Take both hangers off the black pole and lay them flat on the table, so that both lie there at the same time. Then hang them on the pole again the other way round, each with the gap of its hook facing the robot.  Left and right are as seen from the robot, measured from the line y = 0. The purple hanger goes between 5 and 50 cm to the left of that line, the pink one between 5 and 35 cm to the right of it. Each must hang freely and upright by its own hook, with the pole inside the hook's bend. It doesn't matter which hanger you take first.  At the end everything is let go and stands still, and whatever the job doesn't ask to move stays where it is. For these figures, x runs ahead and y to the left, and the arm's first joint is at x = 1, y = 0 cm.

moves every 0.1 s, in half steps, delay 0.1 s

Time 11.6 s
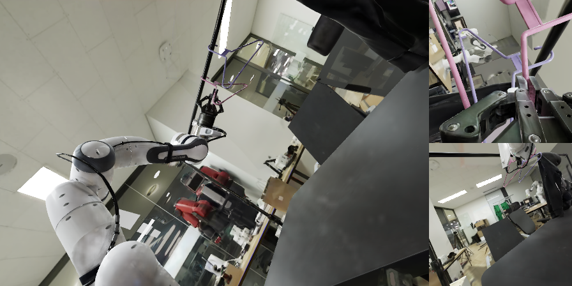C488 R633421458589479460468407479008e487403409

R518500507500502500493
R514500506500502500493
R508502504500500500493
hold
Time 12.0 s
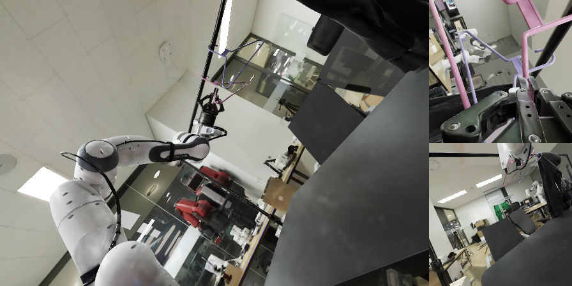C488 R635421459589479459468408479007e489404410

hold
hold
hold
hold
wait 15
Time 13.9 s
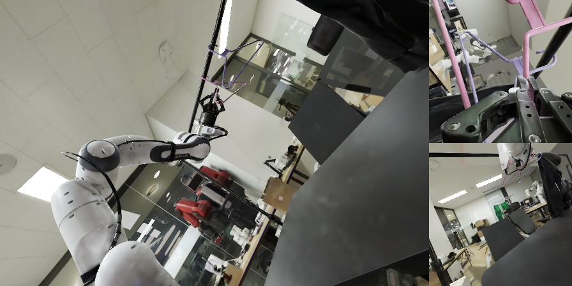C488 R636421459589479460468407479007e489405410

R496476498
R494452496
R480444485
R467440473
R447458456
R432476444
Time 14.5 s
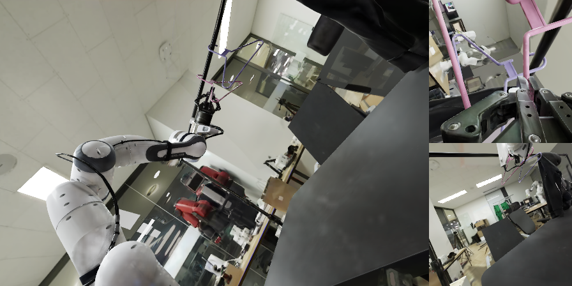C488 R634415459589478461468408479007e486403408

R418502437504504500493
R410520435508506500493
R420524442510508498493
R423540450514512496493
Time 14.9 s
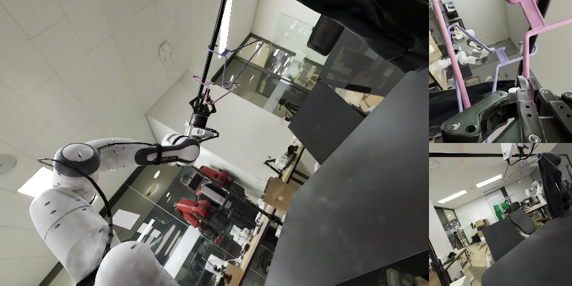C488 R625415453590478461469407480007e479398403

R425552462518516493493
R425566470522518493493
R439550478518516493493
R441550478518516493493
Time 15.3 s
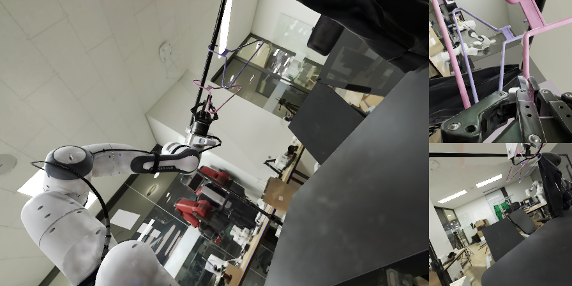C488 R616424449588479457467408477007e475397402

R443552476520518491493
R439562474522520491493
R451548481518518491493
R451554483520520491493
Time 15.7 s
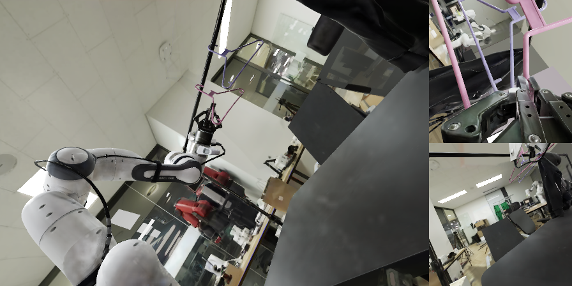C488 R609433447585481451464411473007e474397403

R451560481522522489493
R445570478526524489493
R457554483520520491493
R457556483520522491493
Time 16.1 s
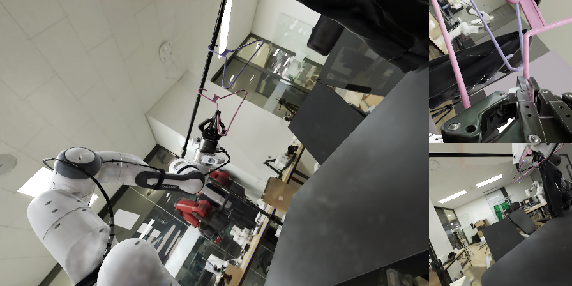C488 R603443445581483443459414468007e476398406

R455560479524524489493
R449570476526528487493
R459554483522522489493
R458558485522524489493
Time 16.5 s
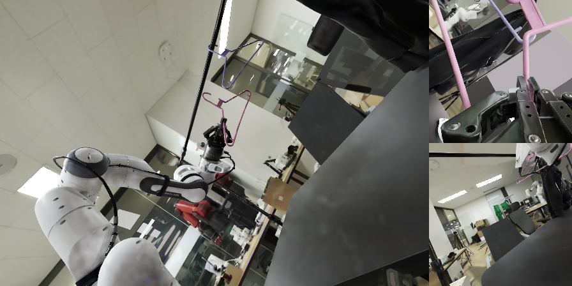C488 R597454443576486436454419464007e479400409

R459562483524526487493
R457568479528530487493
R457576481530532485493
R459580481532534485493
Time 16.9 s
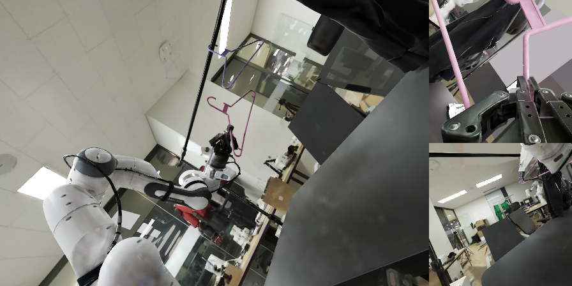C488 R592464440570491429448425459007e482403413

R461576483530534485493
R462576483530534485493
R462578483530536485493
R464570485528534487493
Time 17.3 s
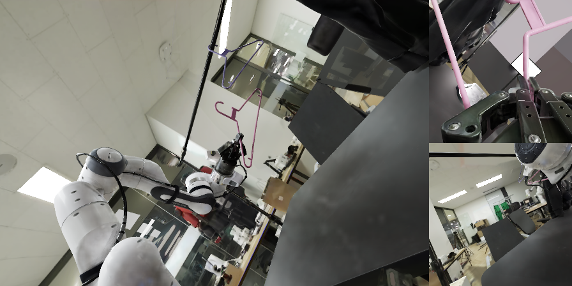C488 R587477436560499420440434455007e486406417

R466574483528534487493
R469578479530536485493
R473568479526534487493
R477574477528536487493
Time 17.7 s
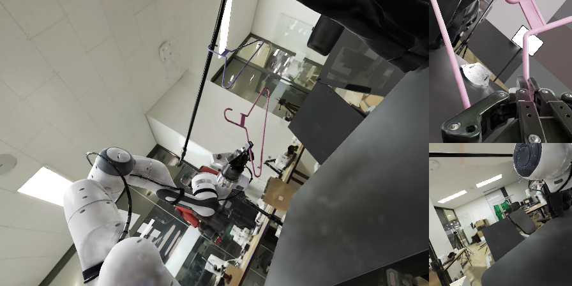C488 R583489433551508414432443455007e490409420

R479580475532536487493
R483572479530534487493
R487576478530534487493
R487580478532536487493
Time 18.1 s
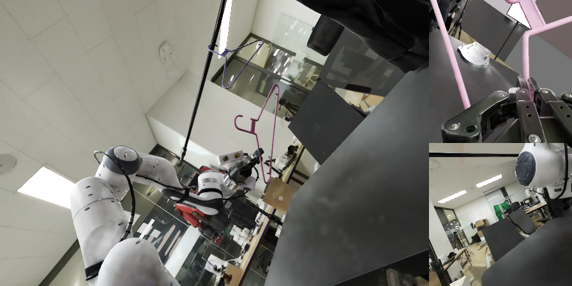C488 R580501429540517410423452457007e494412421

R489570482528532489493
R489574480530534487493
R491580478532536487493
R491568482528532489493
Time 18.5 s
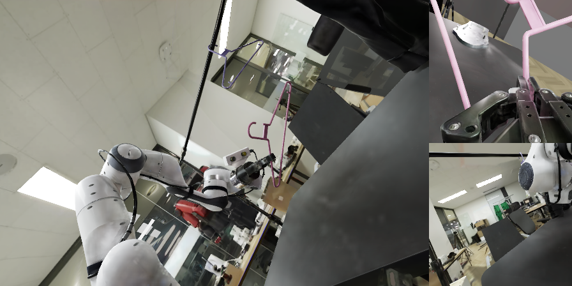C488 R579512425530529409416462461007e498415420

R493572480528532489493
R493578478530536487493
R493566482526532489493
R497570478528534489493
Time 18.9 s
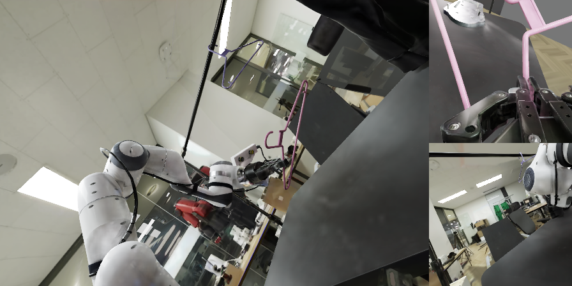C488 R578523421520540411410471466007e501416418

R497576476530536487493
R497564482526532489493
R497570476528532489493
R497576474530534489493
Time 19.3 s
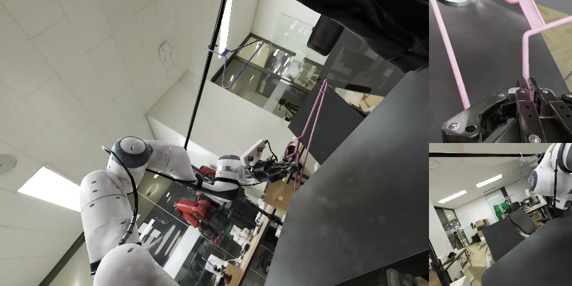C488 R579534417512552415405480474007e505417415

R495564478526530491493
R497568472526534489493
R499572470530536489493
R497560476524532491493
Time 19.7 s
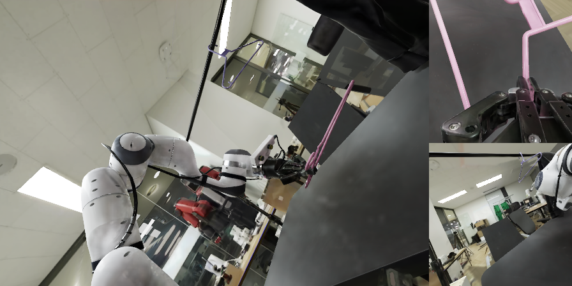C488 R581544413505563423402488483007e508419411

R501566472526532491493
R503572472528534489493
R501560478524530491493
R503566474526532491493
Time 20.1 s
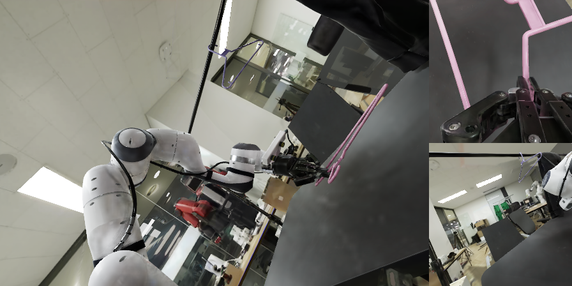C488 R582554409500574432400494494007e511420407

R505572474528534491493
R503560480522530493493
R501562482518526495493
R498558490514522496493
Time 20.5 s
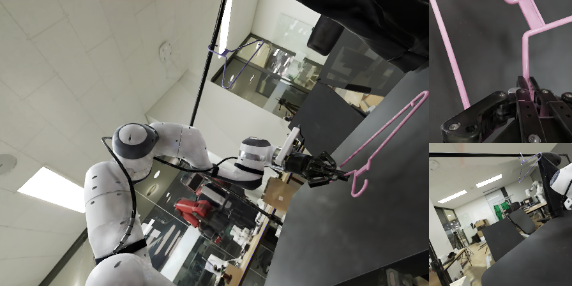C488 R584564404496582443400498505007e515422402

R498556496510518496493
R496540500506516498493
R496536500504514498493
R500530502502512498493
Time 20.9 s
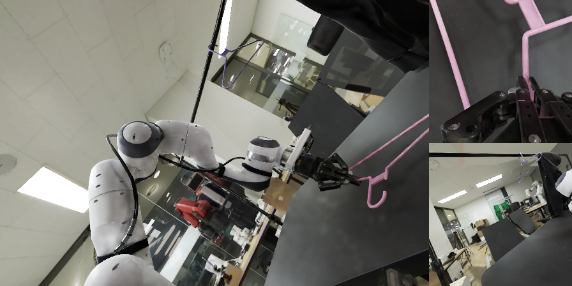C488 R584571403494585448400499509007e518425401

R502530502500510500493
R502528502500510500493
R506526502498508500493
R508524502498508498493
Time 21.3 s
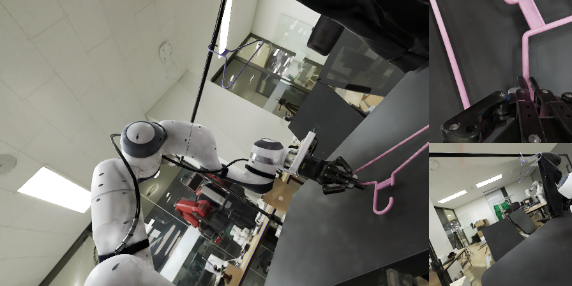C488 R583575403494586449401499511007e519427401

R508524500498508498493
R510524500498508498493
R510518500498508498493
R510512500496506498493
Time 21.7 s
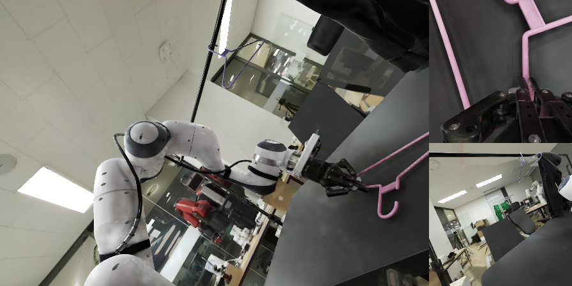C488 R583578403493586449401499511007e520429401

R510508500496506498493
R510506500496506498493
R510506500496506498493
R510506500496506498493
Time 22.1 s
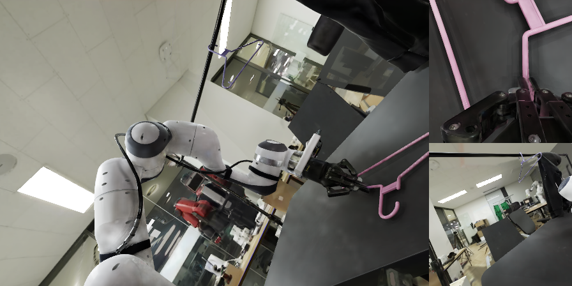C488 R583578403493586449401499512007e521429401

R508506500
R504502500
hold
R496504498
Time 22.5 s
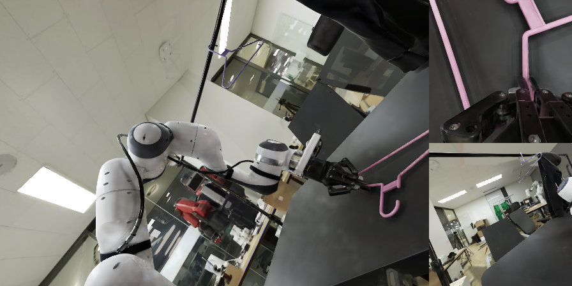C488 R585579403494585448401500513007e521430402

R496504498
R496504498
R496504498
R496504498
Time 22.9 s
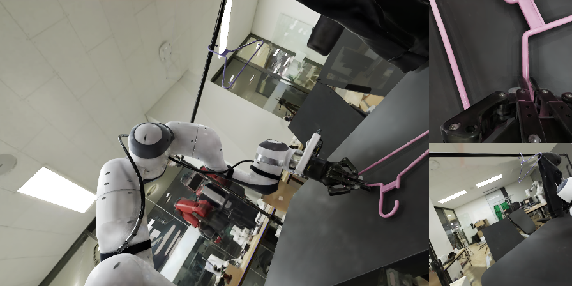C488 R585579403493585448401500514007e521431402

R496504498
R496502498
R496502498
R496504498502500502535
R496502498502500502535
R496504500502500502533
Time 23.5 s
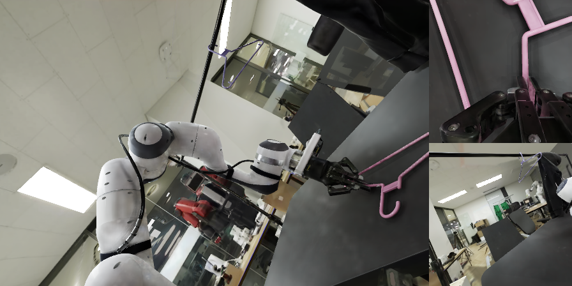C488 R585579403493585448401500515013e521431402

R494504502502498502524
R494502504502498502515
R500500500500500500505
R500500500
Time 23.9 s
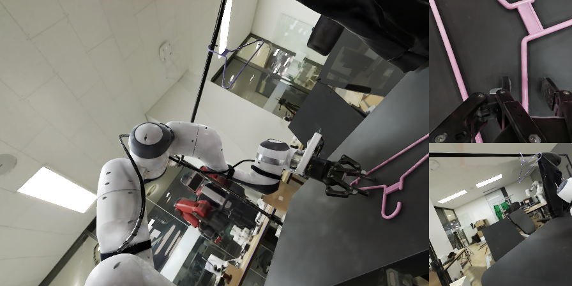C488 R585579402492585448401500515042e521431403

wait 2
R503468518
R505438538498498500500
R506408550490492506500
R510382556482484511500
R512370554472476515500
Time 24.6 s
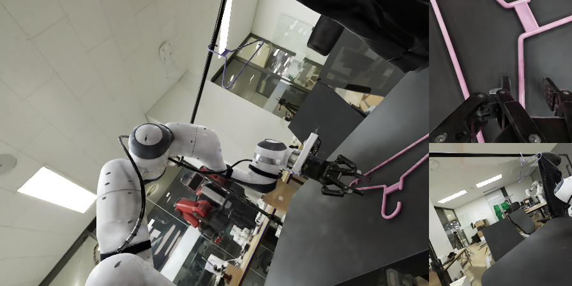C488 R584575406491583445401498515042e520430404

R513370548465470519500
R513374542463468521500
R515378538461466521500
R521376537461466521500
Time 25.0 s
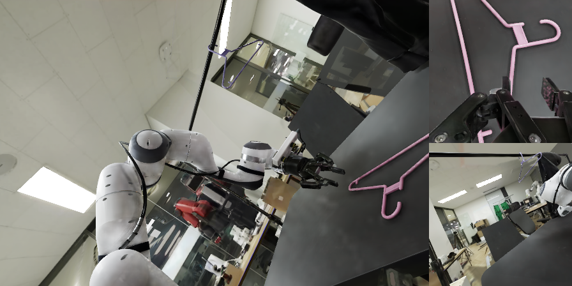C488 R584560413490572431401489503042e517429412

R529376535459464521500
R537372535459464521500
R541370537459464519500
R545364537459464519500
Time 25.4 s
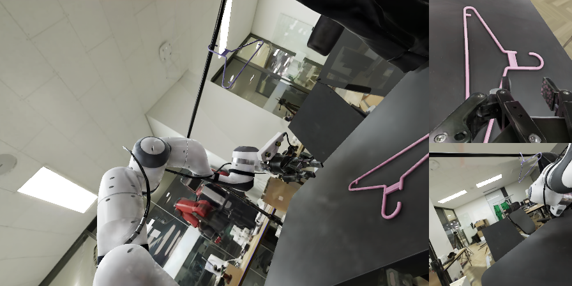C488 R584544418494556417403476490042e514430419

R547360539457464519500
R551354540457464519500
R553350542457464519500
R555346542457466519500
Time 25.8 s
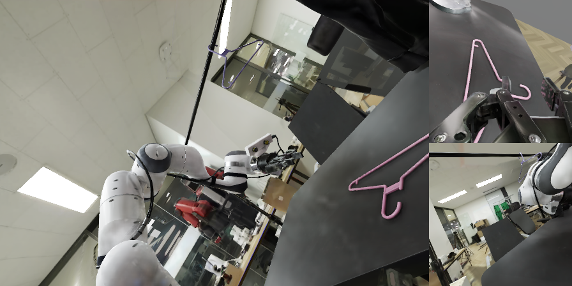C488 R588527424504538408410461480042e511431425

R557344542459466519500
R559340542459466519500
R561336542457466519500
R563330540457466519500
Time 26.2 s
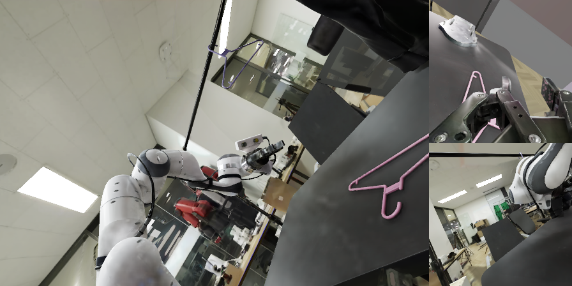C488 R594508430517521404420446475042e507431430

R565326540457468519500
R547364527470476511500
R547360525472476511500
R551350528468474513500
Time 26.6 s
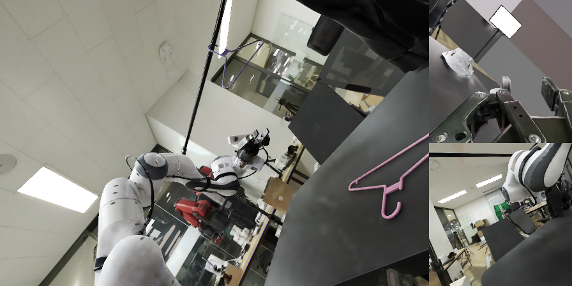C488 R602490435529505405430434475042e504430433

R563330530464470515500
R545362523474478511500
R549362523474476511500
R559356526472472515500
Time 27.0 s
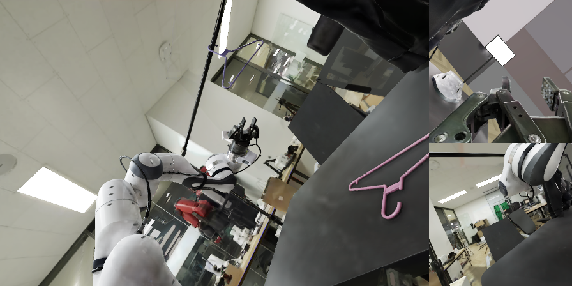C488 R609473439539494408438425479042e502428432

R573338530465466517500
R577330528463466519500
R553368518474474513500
R551368518474474513500
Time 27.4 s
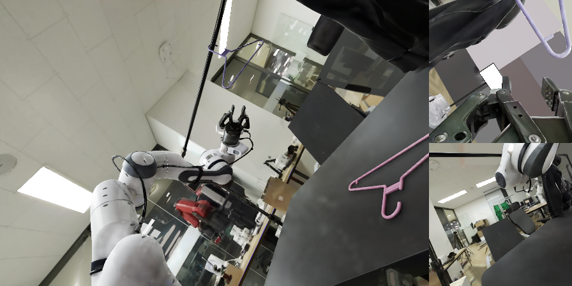C488 R620455443551484415447417484042e500424430

R559364522470470515500
R571346526465468517500
R572358504472472515500
R569378484478478511500
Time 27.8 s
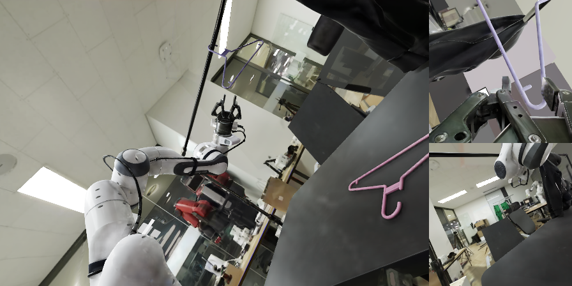C488 R629440447562478424456411490042e498420427

R551412476486484506500
R535438479490490502500
R522454487494492500500
R516460494494492500500
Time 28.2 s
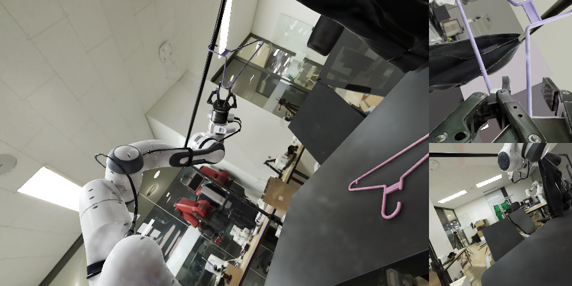C488 R637431443566477429460408493042e498417423

R516458496496492498500
R512458498496492498500
R510458498496492498500
R508458502496494498500
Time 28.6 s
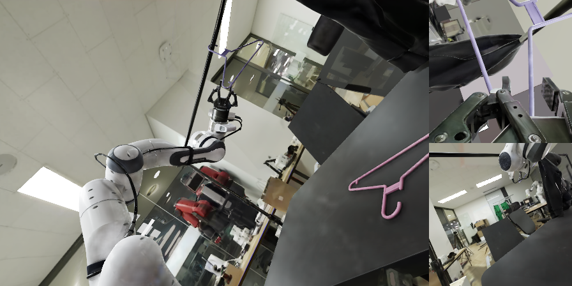C488 R639431441567477429461408493042e499417423

R506458502496494498500
R506458504496494498500
R506460504496494498500
R504466502498494498500
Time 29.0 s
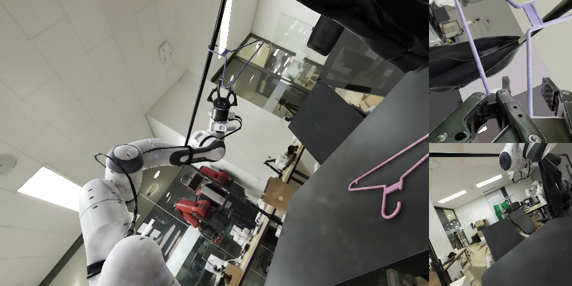C488 R639429442567476430461408494042e499417422

R502476500
R500490500
hold
R498506500
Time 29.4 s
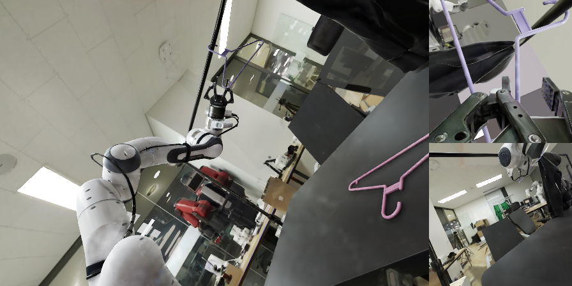C488 R640425442568475431460409494042e498415421

R496508500
R496508500
R496506500
hold
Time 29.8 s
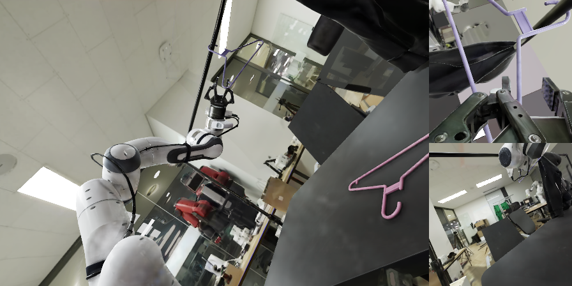C488 R640426442569475432461408494042e498415421

hold
R498498498
R498496498
hold
hold
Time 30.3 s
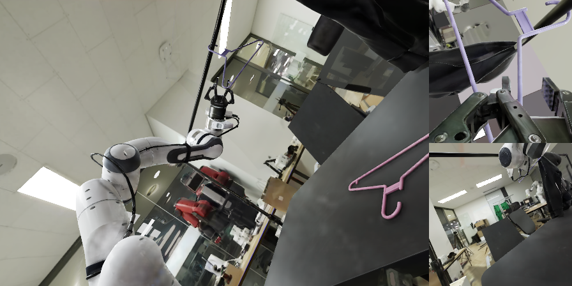C488 R640426442569475432461408494042e498415421

hold
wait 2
R515496482
R527492469
R535488459500502498500
